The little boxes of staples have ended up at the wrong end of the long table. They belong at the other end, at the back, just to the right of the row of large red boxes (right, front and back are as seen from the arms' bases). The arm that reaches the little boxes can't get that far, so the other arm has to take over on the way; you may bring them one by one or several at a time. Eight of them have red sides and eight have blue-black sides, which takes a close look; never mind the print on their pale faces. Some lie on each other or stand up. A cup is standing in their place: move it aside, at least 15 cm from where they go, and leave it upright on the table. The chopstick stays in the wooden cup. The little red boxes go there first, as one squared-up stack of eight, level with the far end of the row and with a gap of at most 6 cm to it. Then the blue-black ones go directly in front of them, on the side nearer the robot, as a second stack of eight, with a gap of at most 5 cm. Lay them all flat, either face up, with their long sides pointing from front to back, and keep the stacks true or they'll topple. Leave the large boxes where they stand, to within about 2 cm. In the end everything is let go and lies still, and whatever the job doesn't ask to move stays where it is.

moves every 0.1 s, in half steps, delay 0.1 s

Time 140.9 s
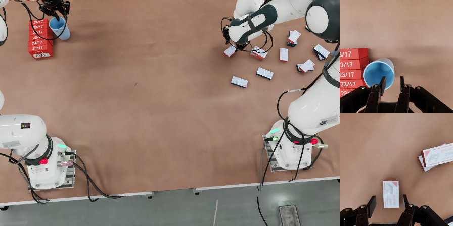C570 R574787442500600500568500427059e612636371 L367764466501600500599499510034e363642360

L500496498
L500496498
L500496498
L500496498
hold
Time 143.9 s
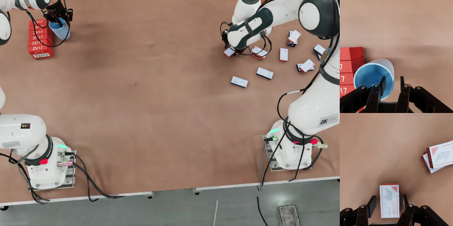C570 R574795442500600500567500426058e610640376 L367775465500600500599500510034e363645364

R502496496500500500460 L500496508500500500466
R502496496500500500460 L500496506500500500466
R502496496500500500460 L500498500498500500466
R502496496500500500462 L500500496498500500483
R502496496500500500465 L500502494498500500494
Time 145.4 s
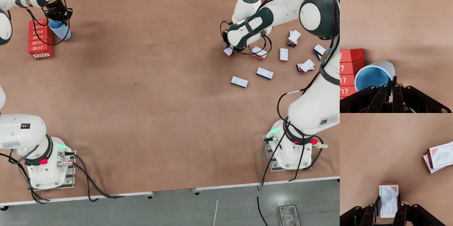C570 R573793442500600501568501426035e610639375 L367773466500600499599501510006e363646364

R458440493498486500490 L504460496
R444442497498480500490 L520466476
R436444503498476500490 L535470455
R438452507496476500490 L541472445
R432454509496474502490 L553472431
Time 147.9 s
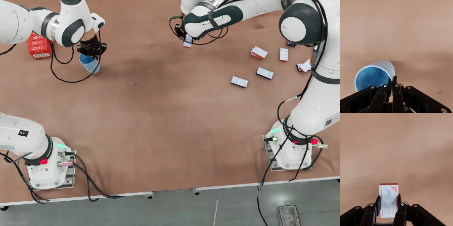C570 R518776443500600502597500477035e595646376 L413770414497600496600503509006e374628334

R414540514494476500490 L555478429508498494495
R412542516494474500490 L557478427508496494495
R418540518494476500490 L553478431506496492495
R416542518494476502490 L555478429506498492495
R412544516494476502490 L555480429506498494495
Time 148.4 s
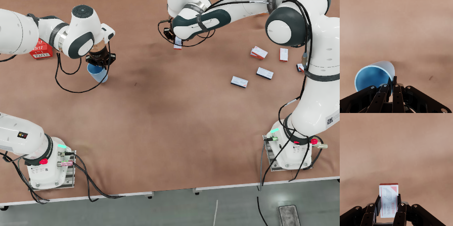C570 R505780443501600502599499490035e588654380 L423769401497600497600503509006e375627327

R418542514494476502490 L551480433508496494495
R416544514496476500490 L553482431508496494495
R418542514496476500490 L551484433508496492495
R422542514496478502490 L547486439506498492495
R436536513494482502490 L531484455506498494495
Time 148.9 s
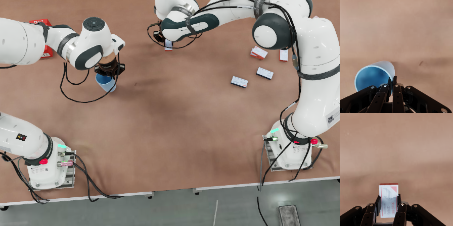C570 R493784444501600502600499502035e581663383 L434770388497600497600503509006e377626323

R448536513494486502490 L525488465506498494495
R458534513494488502490 L519492472506496494495
R462532511494488502490 L519494474506496494495
R466530509496490500490 L518496476506496494495
R468528507496490500490 L516496480506498494495
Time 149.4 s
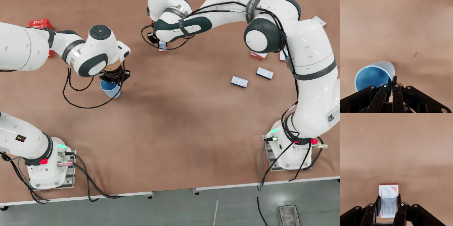C570 R487787445501600502600499508035e577670384 L439770382497600498600503509006e378626321

R470528505496492502490 L514496482506498494495
R476524504494492502490 L510494490504498494495
R480528504494494502490 L508500492504498494495
R482532504494494500490 L508504496504498494495
R482534504494494502490 L508508494504498494495
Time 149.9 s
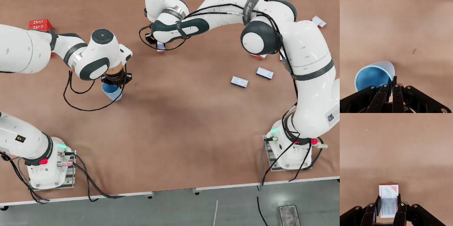C570 R484789445501600502599499510035e576673384 L441771379497600498600503509006e378626321

R484532504496494502490 L508508496504498494495
R484528504496494502490 L508504498504498494495
R484522504496496502490 L506500500504498494495
R484518504496496502490 L506496500504498494495
R484518504496496502490 L504496502506498494495
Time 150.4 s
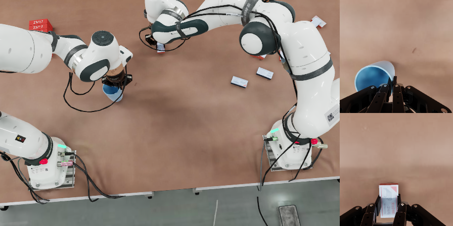C570 R484791445501600502599499511035e575675385 L441773379498600498600503510006e379626322

R486520504496496502490 L504496502506498494495
R486518502 L502496500
R488512504 L498494498
R492504504 L498492500
R496496502 L496492500
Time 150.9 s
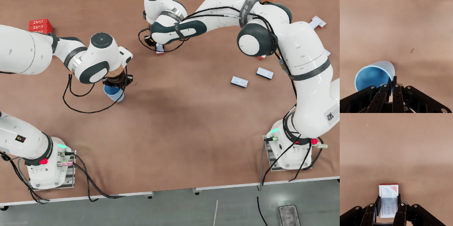C570 R483794445501600500599499512035e574678385 L442773379500600500600500510006e379626322

R498492500 L494492502
R502492498 L494492502
R502496496 L496494502
R504498496
R506498496
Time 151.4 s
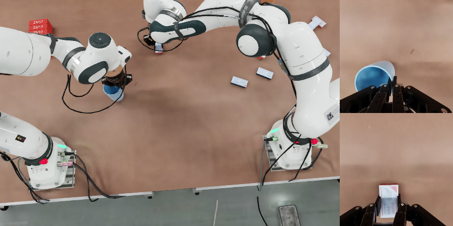C570 R482793446500600500599500512035e574679386 L442772379501600501599499511006e378626320

R506498496
R506498496
R506498496
R506498496
R506498496
R506498496
R504498496
R504496496
R502496498
hold
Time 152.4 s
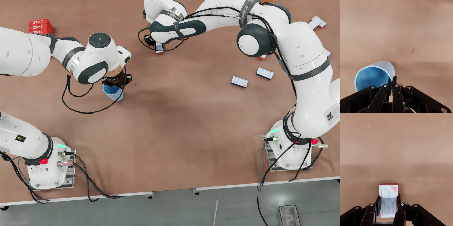C570 R482793446501600500599499513035e574679386 L442772379500600501599500511006e378626320

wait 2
R496502498
R496506500 L502508502
R496512500 L502512502
R496510500 L502516502
R496510502 L502518502
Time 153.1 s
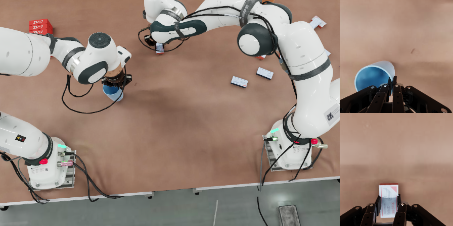C570 R483793445501600500599499513035e574678386 L441772378500600500599500511006e378626320

R494508504 L504516502
R494506504 L504512504
R494506504 L506510506
R494506504 L506508508
R496508504 L506506508
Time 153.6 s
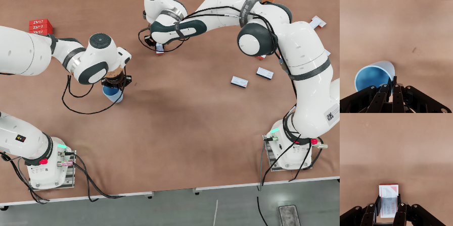C570 R483793445501600500599499513035e574678386 L441773378500600499599500511006e378626321

R496506504 L504506506
R498506504 L502506506
R498504504 L502506504
R498502504 L500506504
R496500504500500500524 L500506502500500502525
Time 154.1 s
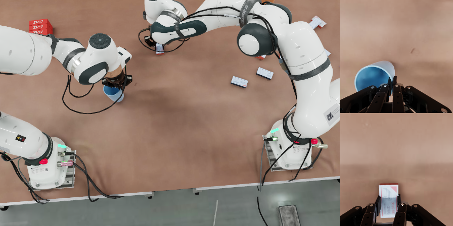C570 R483794445500600500599500512035e574678386 L442774378501600500599499510006e378626321

R496500504500500500524 L500506502500500502525
R500472504500500500524 L500476502500500502525
R502446504500500500515 L500444502500498502513
R526428499500494500500 L500436504
R552416493500488498500 L500434502
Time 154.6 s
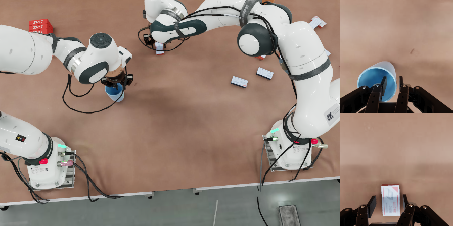C570 R482793446499600500599501512058e574678386 L442774379500600500600500509031e379626322

R576412484498484496500 L498440496
R595418474498482494500 L498450494498498500528
R607426468496480494500 L500458494496498498528
R609432464496480494500 L504464496496500498527
R613444464498480496500 L512470510496500498515
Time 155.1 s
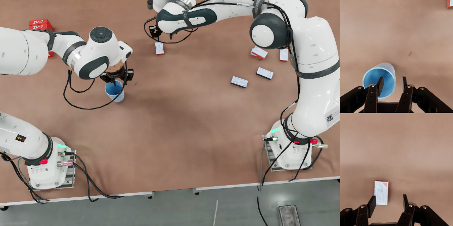C570 R491778449499600501598501521058e582665385 L443767381499600501599501510050e377626318

R615454464500480496500 L516474522
R609462464500482498500 L521480528
R611470464500482498500 L527492539
R613474464500480498500 L533504547
R609478466500482498500 L533512551
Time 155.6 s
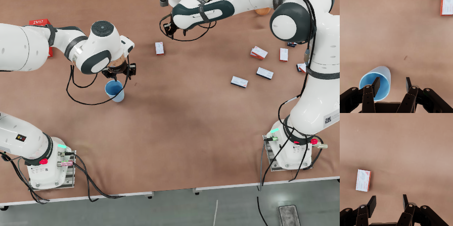C570 R508772447499600500595501532058e593652381 L446764386501600502599499511058e378626321

R611482466500482498500 L535516555
R613484466500482498500 L537518557
R607486466500482498500 L535516555
R609488466502482498500 L537516555496496502500
R609488468502480498500 L537516557498496504500
